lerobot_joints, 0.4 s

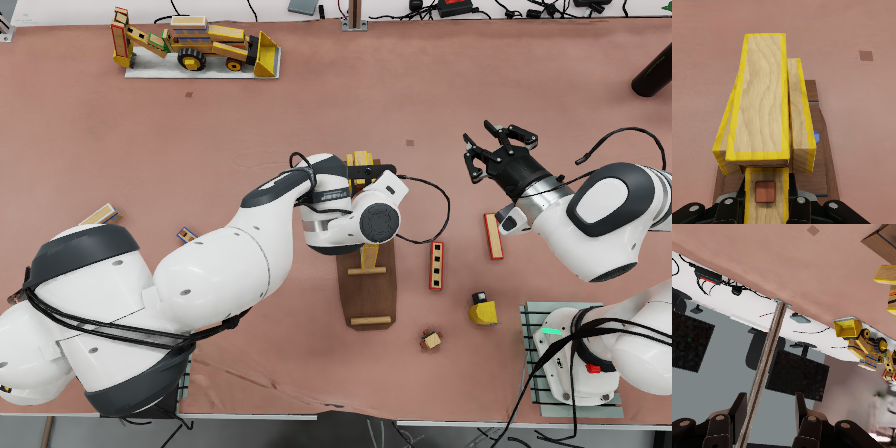R joints 40 -39 0 -164 -137 157 -53, 376 -236 345, 87 39 -32, -47 85 -25, 44. L joints -105 32 42 -119 13 152 -84, 329 -16 101, 47 3 -88, 5 -100 -1, 32. Camera -49 27 1057, 31 3 -95, 0 -100 -3
{"right_j1.pos": 39.8, "right_j2.pos": -38.8, "right_j3.pos": -0.5, "right_j4.pos": -164.2, "right_j5.pos": -136.7, "right_j6.pos": 157.4, "right_j7.pos": -52.8, "right_grip.pos": 50, "left_j1.pos": -104.9, "left_j2.pos": 32.3, "left_j3.pos": 41.6, "left_j4.pos": -119.1, "left_j5.pos": 12.7, "left_j6.pos": 151.6, "left_j7.pos": -83.8, "left_grip.pos": 36}

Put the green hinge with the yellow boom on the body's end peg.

{"right_j1.pos": 39.8, "right_j2.pos": -38.8, "right_j3.pos": -0.5, "right_j4.pos": -164.2, "right_j5.pos": -136.7, "right_j6.pos": 157.4, "right_j7.pos": -52.8, "right_grip.pos": 49, "left_j1.pos": -104.4, "left_j2.pos": 32.7, "left_j3.pos": 41.2, "left_j4.pos": -119.0, "left_j5.pos": 13.2, "left_j6.pos": 152.0, "left_j7.pos": -84.5, "left_grip.pos": 0}
